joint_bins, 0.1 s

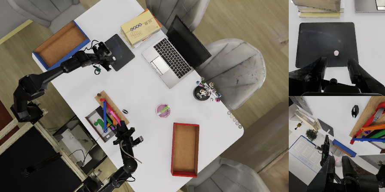R joints -3 100 -67 75 57 32, 395 -120 176, 34 82 -46, -82 1 -58, 12. L joints -8 136 -117 2 48 -5, 570 231 75, 51 -5 -86, -10 -99 0, 40. Camera 533 -142 1063, 6 7 -100, 77 -64 0

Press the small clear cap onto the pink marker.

128 128 128 128 128 128 0 128 128 128 128 128 128 114
